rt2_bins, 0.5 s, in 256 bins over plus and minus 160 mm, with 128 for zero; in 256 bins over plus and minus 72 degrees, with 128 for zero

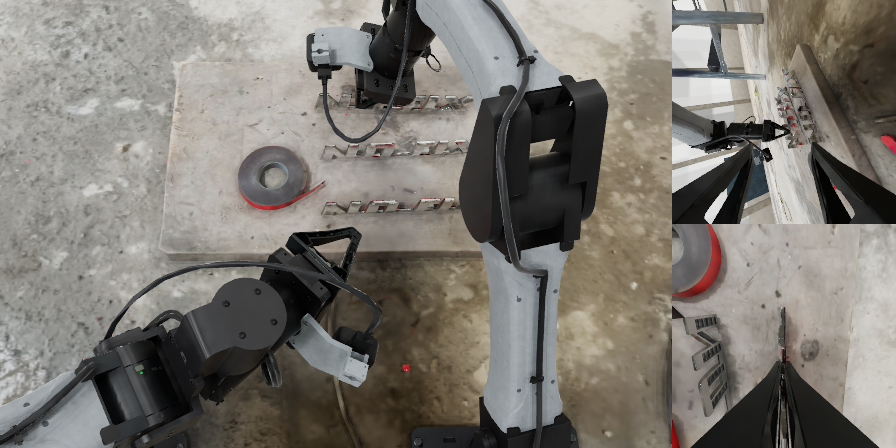R 454 -85 33, 0 27 -96, 100 1 0, 7. L 198 -40 126, 66 -65 -36, -25 26 -93, 62. Camera 2 2 700, 37 -6 -93, -2 -100 6

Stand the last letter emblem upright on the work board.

0 128 128 126 128 128 128 255 128 128 128 128 128 128 94
